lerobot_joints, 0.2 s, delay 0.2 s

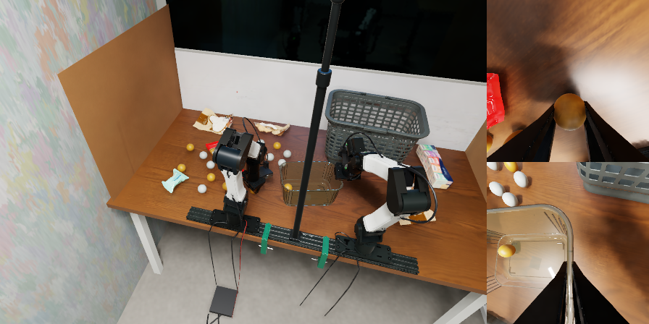R joints 20 70 41 -29 -5 7, 282 -136 122, 47 25 -85, 27 -95 -13, 7. L joints -10 79 31 -37 1 29, 199 216 26, 10 -1 -99, -61 -79 -6, 34. Camera -691 41 1022, 71 18 -68, 25 -97 0
{"right_j1.pos": 19.9, "right_j2.pos": 70.5, "right_j3.pos": 41.1, "right_j4.pos": -28.7, "right_j5.pos": -4.7, "right_j6.pos": 6.9, "right_grip.pos": 7, "left_j1.pos": -10.1, "left_j2.pos": 78.9, "left_j3.pos": 30.9, "left_j4.pos": -36.9, "left_j5.pos": 0.6, "left_j6.pos": 29.2, "left_grip.pos": 35}

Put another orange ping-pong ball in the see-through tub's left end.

{"right_j1.pos": 19.9, "right_j2.pos": 70.9, "right_j3.pos": 41.1, "right_j4.pos": -29.3, "right_j5.pos": -4.6, "right_j6.pos": 6.9, "right_grip.pos": 0, "left_j1.pos": -15.0, "left_j2.pos": 70.4, "left_j3.pos": 49.5, "left_j4.pos": -63.7, "left_j5.pos": 0.0, "left_j6.pos": 25.8, "left_grip.pos": 28}
